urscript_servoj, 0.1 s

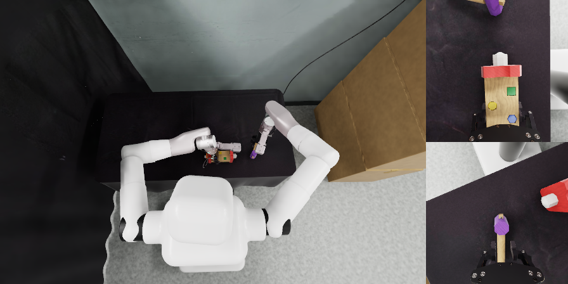R joints 98 44 -127 -71 6 -50 61, 396 -300 76, -27 12 -96, 37 93 1, 30. L joints -73 15 98 -89 -44 60 -28, 350 -74 48, 1 -25 -97, -100 1 -1, 58. Camera 19 -23 1189, 35 -2 -94, -4 -100 1
servoj([1.7029, 0.7741, -2.2222, -1.2436, 0.1110, -0.8772, 1.0713]) # right
rq_move(147) # right
servoj([-1.2795, 0.2687, 1.7059, -1.5478, -0.7618, 1.0544, -0.4949]) # left
rq_move(46) # left

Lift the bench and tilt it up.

servoj([1.7035, 0.7748, -2.2231, -1.2443, 0.1119, -0.8765, 1.0721]) # right
rq_move(145) # right
servoj([-1.2902, 0.2721, 1.6988, -1.5598, -0.7659, 1.0680, -0.5012]) # left
rq_move(192) # left
